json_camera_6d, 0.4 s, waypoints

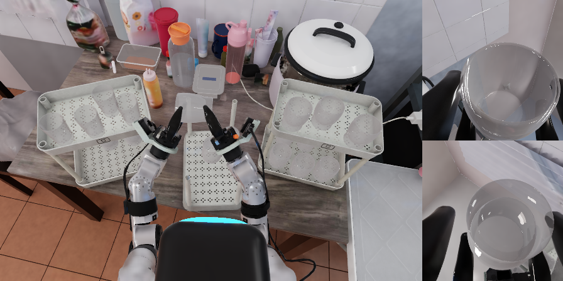R -8 -71 645, -51 -85 -9, 3 -13 99, 71. L -70 -76 652, 47 -86 -21, -3 22 -97, 68. Camera 907, 2 -51 -86
{"right": {"position": [-0.008, -0.071, 0.645], "rotation": [0.859, -0.503, -0.092, 0.031, -0.128, 0.991], "gripper": 0.071}, "left": {"position": [-0.070, -0.076, 0.652], "rotation": [-0.881, -0.465, -0.083, -0.025, 0.222, -0.975], "gripper": 0.068}}

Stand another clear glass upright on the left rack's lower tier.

{"right": {"position": [0.008, -0.049, 0.649], "rotation": [0.858, -0.504, -0.096, 0.041, -0.119, 0.992], "gripper": 0.072}, "left": {"position": [-0.101, -0.076, 0.652], "rotation": [-0.878, -0.466, -0.106, -0.002, 0.225, -0.974], "gripper": 0.055}}
